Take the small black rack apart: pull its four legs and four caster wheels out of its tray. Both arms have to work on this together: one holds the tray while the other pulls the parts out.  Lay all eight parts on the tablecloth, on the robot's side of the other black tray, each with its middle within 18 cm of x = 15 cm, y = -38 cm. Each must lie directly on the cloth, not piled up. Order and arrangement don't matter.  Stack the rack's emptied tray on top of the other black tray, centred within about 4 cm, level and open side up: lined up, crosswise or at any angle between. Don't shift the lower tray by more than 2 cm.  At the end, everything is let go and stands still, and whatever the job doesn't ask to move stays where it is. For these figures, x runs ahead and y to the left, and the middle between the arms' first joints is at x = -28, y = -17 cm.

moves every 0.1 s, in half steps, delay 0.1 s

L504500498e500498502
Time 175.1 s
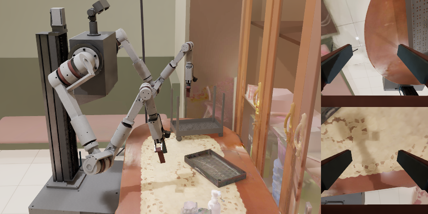C520 R505683593524597497490500401078e442677578 L543679794499600500489500401079e491666803

L515498488502498496500e505496510
L528500475503496494500e510492517
L533502467503494492500e513486525
L538506454501492492500e515484533
L535512446501492492500e518480536
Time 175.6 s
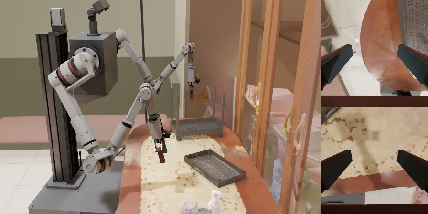C520 R505683593524597498490500401078e442677578 L549681786503600500494501400079e493664807

L524518443501490494500e518478538
L514528438500488498500e518476538
L502536441500486502500e518474538
L491542447500484504500e516474539
L484544457501484506500e514476535
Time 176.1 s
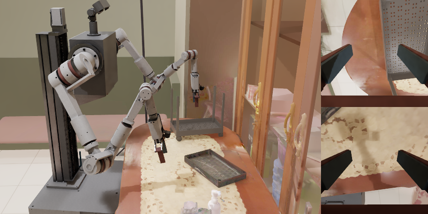C520 R505683593524597498490500401078e442677578 L553688769505600499507499400079e497659816

L478546466501486506500e511478533
L476540476501486506500e507482527
L479530488503488506500e506486518
L487518495502494504500e505490510
L498506500e502496504
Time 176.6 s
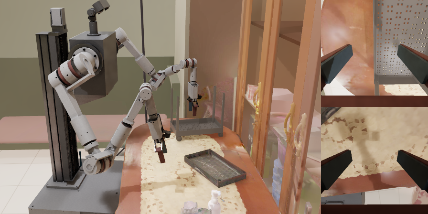C520 R505683593524597498490500401078e442677578 L548698761500600499520499402079e500654823

L500500502
hold
hold
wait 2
L502514502500500500460
L502528502500500500460
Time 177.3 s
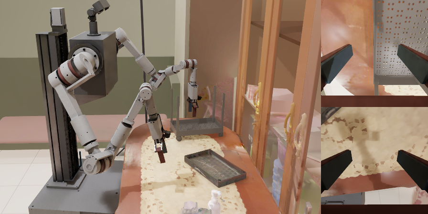C520 R505683593524597498490500401078e442677578 L548699760499600499521499402074e500654824

L502538504500500500464
L500546504500500500483
L498536504
L498526502
L500514502500500500468
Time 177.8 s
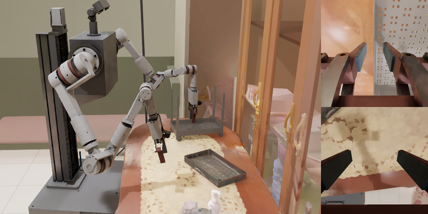C520 R505683593524597498490500401078e442677578 L549708761500600499521499402033e497656825

L500508502500500500467
L500504500500502500480
hold
hold
hold
R512500515504494496460 L498482496
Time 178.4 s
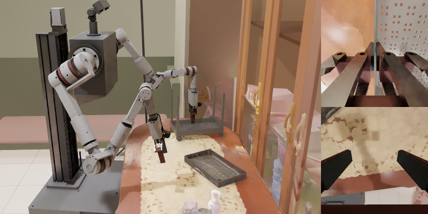C520 R505683593524597498490500401078e441678579 L549710761500600499521499402003e496657825

R523500532507490491460 L495464492
R538500555514480482464 L483470470500512500498
R552500573523468474483 L472480446500522500498
R561502588527464469500 L456492426500526500498
R571500601529460465500 L449498413500526500498
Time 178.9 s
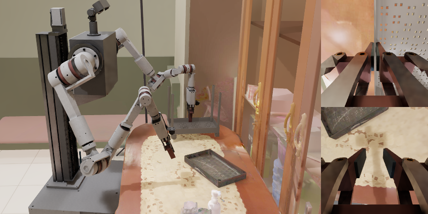C520 R516682606539591516510513401033e437681584 L543705754499600500510500400003e499656820

R571502607531458467500 L454504420500528500498
R569504604529460469500e467516533 L462510438500526500498
R569502606529460467500e479512534 L478520464500512500498e483526468
R569502606531460467500 L490528483e474532477
R571498605531460467500 L495522492
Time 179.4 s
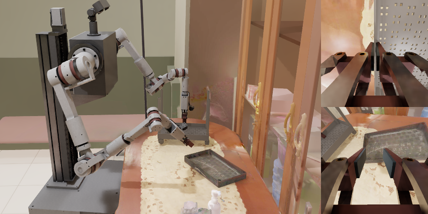C520 R536681635551564557555526421033e430686594 L534708738500600500491500400003e499659810

R571500609531458467500 L498510498
R570498612531458467500
R568498614531460467500 Le487514489
R557498609531460467500 Le484516485
R551496603529460467500
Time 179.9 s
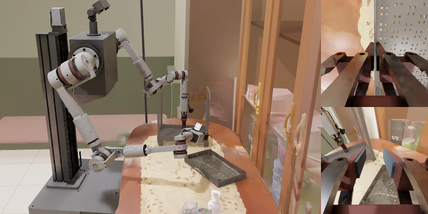C520 R556682667535524591591517461033e445682607 L534710738500600500490500400003e496662808

R539494591527462469500
R528492576525464471500
R518492558518476482500
R512494541509488489500 Le491510491
R504498522505492493500 Le491510491
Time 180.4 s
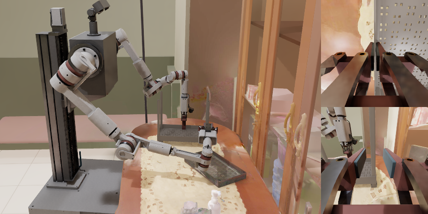C520 R562680684513501599599501487033e465671613 L534710738500600500490500400003e495663807

R501498506
hold
hold
hold
R502500522500500500495
R502498544500500502495
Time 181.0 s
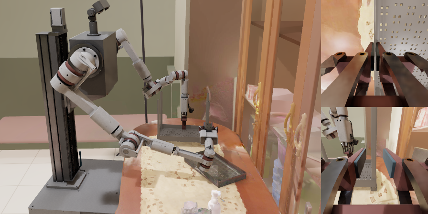C520 R562680687510499599599500490032e469669614 L534710738500600500491500400003e494664806

R501496552
R501498548
R499498530500498500471
R499498512500498500471
R500500504500500500483
